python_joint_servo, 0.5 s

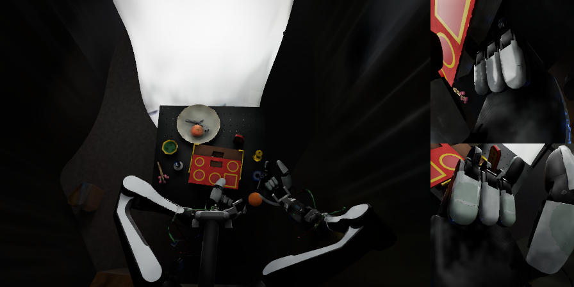R joints -79 -35 36 -1 53 142, 380 -208 189, 99 -10 11, -15 -73 67, 29, tips 40 98 68, 43 47 77, 23 76 1, 39 72 -12, 53 71 -25. L joints 31 -94 32 55 82 149, 329 -19 84, 98 21 0, 0 0 -100, 25, tips 34 -98 75, 36 -51 82, 15 -76 10, 30 -76 -4, 44 -76 -15. Camera 64 6 1184, 37 0 -93, 3 -100 1
right.servo_j([-1.378, -0.614, 0.621, -0.022, 0.918, 2.472])
right.gripper.move(0.029)
right.move_thumb(0.040, 0.098, 0.068)
right.move_index(0.043, 0.047, 0.077)
right.move_middle(0.023, 0.076, 0.001)
right.move_ring(0.039, 0.072, -0.012)
right.move_little(0.053, 0.071, -0.025)
left.servo_j([0.535, -1.639, 0.559, 0.960, 1.434, 2.593])
left.gripper.move(0.025)
left.move_thumb(0.034, -0.098, 0.075)
left.move_index(0.036, -0.051, 0.082)
left.move_middle(0.015, -0.076, 0.010)
left.move_ring(0.030, -0.076, -0.004)
left.move_little(0.044, -0.076, -0.015)

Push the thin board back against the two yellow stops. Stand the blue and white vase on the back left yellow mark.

right.gripper.move(0.036)
right.move_index(0.043, 0.048, 0.077)
left.servo_j([0.557, -1.567, 0.305, 1.068, 1.431, 2.271])
left.gripper.move(0.035)
left.move_thumb(0.034, -0.099, 0.075)
left.move_index(0.036, -0.050, 0.083)
